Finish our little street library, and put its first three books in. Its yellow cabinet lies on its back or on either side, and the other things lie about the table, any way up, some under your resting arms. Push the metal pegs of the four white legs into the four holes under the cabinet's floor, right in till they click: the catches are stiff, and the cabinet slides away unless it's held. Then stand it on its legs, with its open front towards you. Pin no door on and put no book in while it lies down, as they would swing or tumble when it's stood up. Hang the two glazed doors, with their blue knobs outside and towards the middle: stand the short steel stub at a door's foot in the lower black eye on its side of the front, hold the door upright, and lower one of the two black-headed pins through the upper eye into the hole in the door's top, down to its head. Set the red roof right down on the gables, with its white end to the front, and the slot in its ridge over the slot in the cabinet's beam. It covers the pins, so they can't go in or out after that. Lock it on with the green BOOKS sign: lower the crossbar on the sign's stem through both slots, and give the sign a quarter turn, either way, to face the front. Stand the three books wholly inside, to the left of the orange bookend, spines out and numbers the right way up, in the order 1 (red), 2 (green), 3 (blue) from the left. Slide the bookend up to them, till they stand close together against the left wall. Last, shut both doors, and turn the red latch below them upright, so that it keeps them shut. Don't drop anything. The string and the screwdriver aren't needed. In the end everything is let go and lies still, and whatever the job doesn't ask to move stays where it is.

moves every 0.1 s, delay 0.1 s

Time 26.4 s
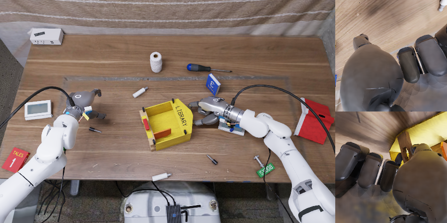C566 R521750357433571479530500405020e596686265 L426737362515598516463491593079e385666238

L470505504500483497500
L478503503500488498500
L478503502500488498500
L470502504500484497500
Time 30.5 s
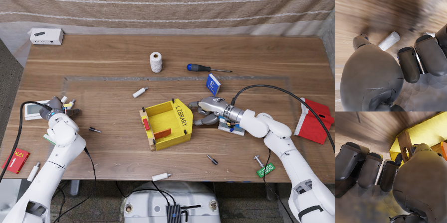C566 R521750357433571479530500405020e596686265 L388757369511596524408500540079e405688249

hold
hold
hold
L500500500500500500460
L500500500500500500460
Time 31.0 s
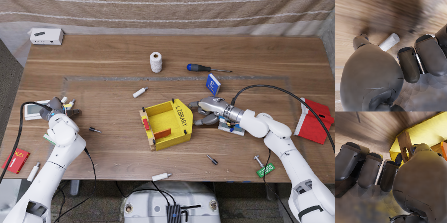C566 R521750357433571479530500405020e596686265 L388757369510596524408500540057e405688249

L500500500500500500460
L500500500500500500462
L500500500500500500475
L500500500500500500487
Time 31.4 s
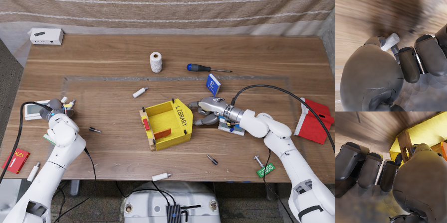C566 R521750357433571479530500405020e596686265 L388757369510596524408500540015e405687248

L500500500500500500487
L500500500500500500487
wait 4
L505490498500502500490
L511480496500504500490
L521480493500509500490
L530486490500512500490
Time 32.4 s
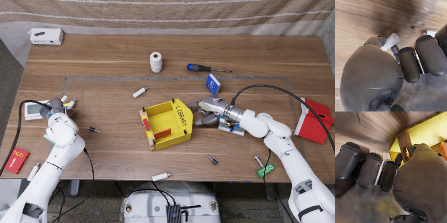C566 R521750357433571479530500405020e596686265 L392751369512596524411500545015e402686246

L522496491500509500490
L523501491500509501490
L528502489500511501490
L533502488500513500490
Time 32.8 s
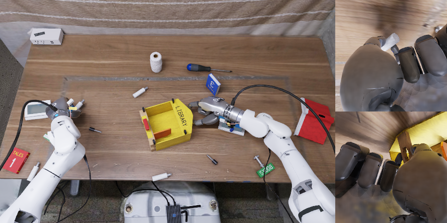C566 R521750357433571479530500405020e596686265 L403750366515596523418500557015e399685242

L534503487499513500490
L534503486499513500490
L535502487499513500490
L534503486499513501490
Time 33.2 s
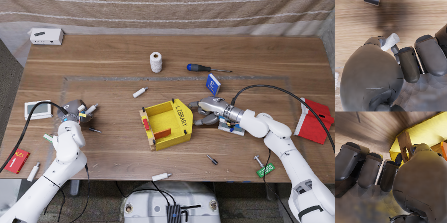C566 R521750357433571479530500405020e596686265 L417750362519596519429500571015e397684238

L535503486500514501490e497501490
L535504486500513500490e498501491
L534505486499513499490
L535503487499513500490
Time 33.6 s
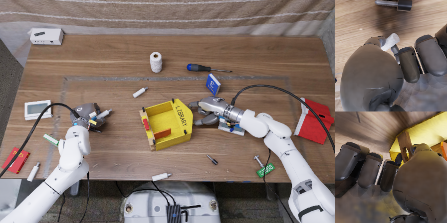C566 R521750357433571479530500405020e596686265 L431751358522596515443500583015e395683235

L533502488499513500490
L534504488499512500490
L529504491500511501490
L526504492500509500490
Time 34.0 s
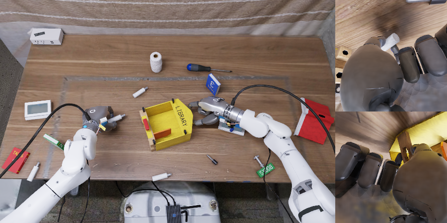C566 R521750357433571479530500405020e596686265 L443752354524596511458500591015e395682235

L518503494500506500490
L514503496500505500490
L514503497500504500490
L512504498500503500490
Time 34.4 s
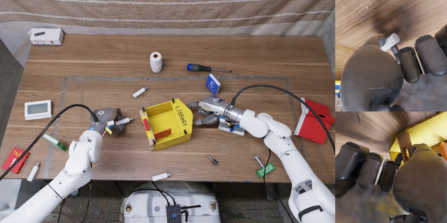C566 R521750357433571479530500405020e596686265 L450753353525596510465500594015e395683235

L510504498500503500490
L508503498
L506502499500502500490
L506503499
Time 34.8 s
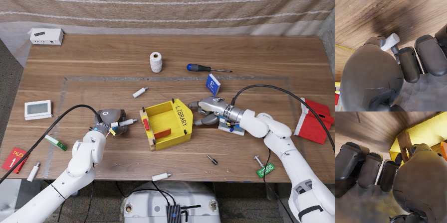C566 R521750357433571479530500405020e596686265 L453755352525596509468500595015e396684236

L505504500
L505505500
L503503500
hold
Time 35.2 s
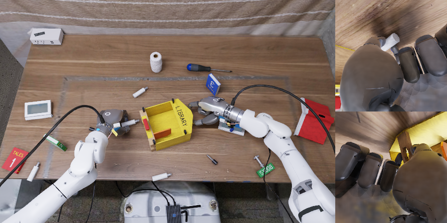C566 R521750357433571479530500405020e596686265 L455756352526596508468500595015e397684236

hold
hold
L505500498500500501490
L509500497
L513500497
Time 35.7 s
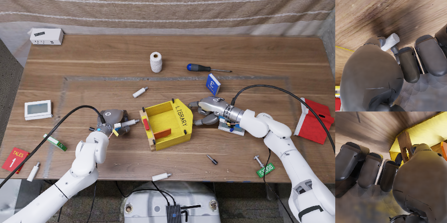C566 R521750357433571479530500405020e596686265 L456756352524597509468499595015e397685237

L512500499
L511499501
L511499502
L513500502
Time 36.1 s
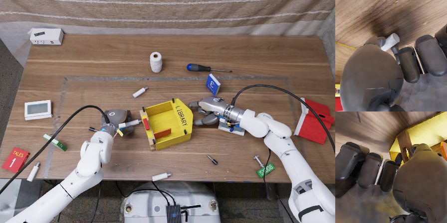C566 R521750357433571479530500405020e596686265 L459756352524597509468499595015e399687238

L511501501
L510501501
L508500500
L508500500
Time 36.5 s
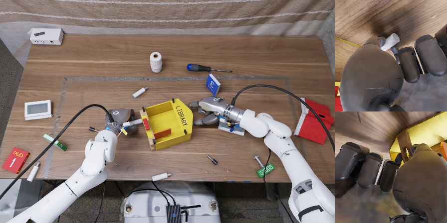C566 R521749357433571479530501405020e596686265 L462756353524597509468499595015e401688240

L510500500
L511500500
R498501498 L510500499
R498501498 L509500498
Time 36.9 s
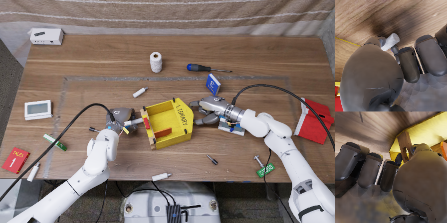C566 R521749358433571480529501404020e596686265 L462756354523597509467499594015e402688240

R497501497 L508500497
R497500497 L508500497
R497500497 L508500497
R497501497 L508500497
R497501497 L508500497
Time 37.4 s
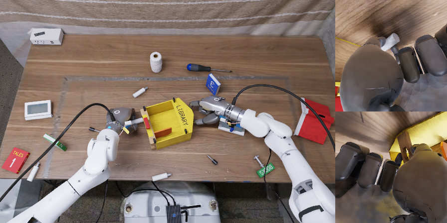C566 R521749358433571480529501404020e596686265 L463756354524597509467499594015e402688241

R497501497 L508500497
R497501497 L505500496499501500522
R497501497 L502500495499501500522
R497501498 L500500495499502499515
L495501497
R502499501 L491488501501499500500
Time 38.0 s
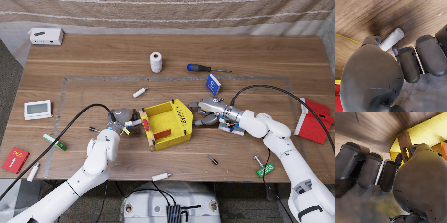C566 R520750357433571479530500405020e596686265 L463756353525597508469500595031e401688240

R502499501 L491476503501498499500
R502500501 L492473514502495497500
R501500502 L492477523503493495500
R501500502 L496484531503490493500
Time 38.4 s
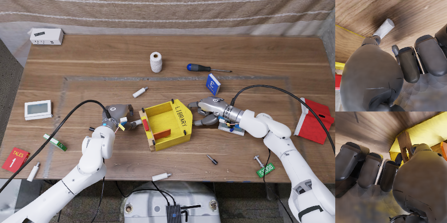C566 R520750356433571479531500405020e596686265 L460748357528595511463500593031e401687241

L496490537504489493500
L498494532504491493500
L498497530503491493500
L498499530503491494500
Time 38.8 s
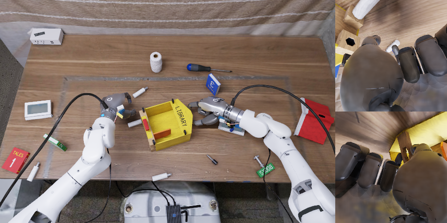C566 R520750357433571479530500405020e596686265 L459745370534592520451499587031e407691245

L499499528503492495500
L499499519502494496500
L499501515501495497500
L500502514501496497500
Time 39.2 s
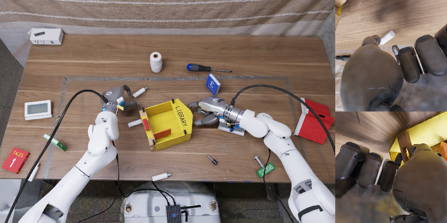C566 R520750357433571479530500405020e596686265 L459745378537589527443499582031e413693249

L501503513501497497500
L501502510501498498500
L500501508501498499500
L500500506
